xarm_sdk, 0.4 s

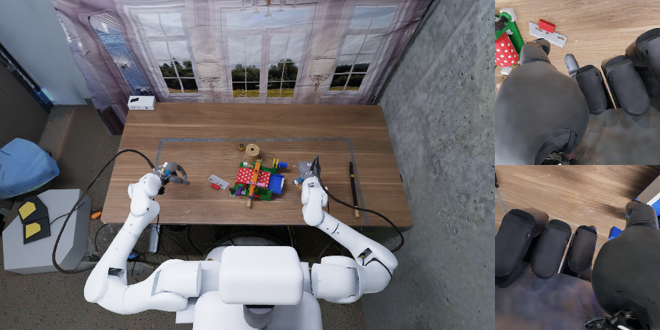R 478 -199 165, 4 -2 -100, -88 48 -4, 46, tips -71 -133 235, -67 -190 235, -26 -135 139, -12 -143 129, 5 -151 122. L 447 291 181, -17 -41 -90, 82 45 -36, 25, tips -68 151 218, -67 184 218, -32 147 125, -13 153 117, 9 153 118. Camera -107 31 1335, 48 0 -88, 1 -100 1
right.set_servo_cartesian([477.9, -199.3, 165.3, -177.6, 0.1, -118.6])
right.set_gripper_position(420)
right.move_thumb(-70.7, -132.7, 234.8)
right.move_index(-67.1, -189.7, 235.1)
right.move_middle(-26.0, -134.9, 138.8)
right.move_ring(-11.7, -143.5, 128.8)
right.move_little(5.4, -150.9, 122.4)
left.set_servo_cartesian([447.4, 291.0, 181.2, -158.3, 14.9, 124.6])
left.set_gripper_position(224)
left.move_thumb(-67.9, 151.0, 217.8)
left.move_index(-67.2, 183.7, 217.6)
left.move_middle(-31.6, 146.8, 124.9)
left.move_ring(-13.0, 153.3, 116.9)
left.move_little(8.7, 152.7, 118.4)

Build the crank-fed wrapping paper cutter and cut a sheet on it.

right.set_servo_cartesian([452.1, -322.4, 155.9, -176.9, 6.0, -144.1])
right.set_gripper_position(342)
right.move_thumb(-69.3, -135.2, 234.5)
right.move_index(-65.8, -186.7, 234.8)
right.move_ring(-11.8, -143.6, 128.7)
left.set_gripper_position(241)
left.move_thumb(-67.6, 151.6, 217.7)
left.move_index(-66.9, 183.0, 217.4)
left.move_middle(-31.6, 146.9, 124.8)
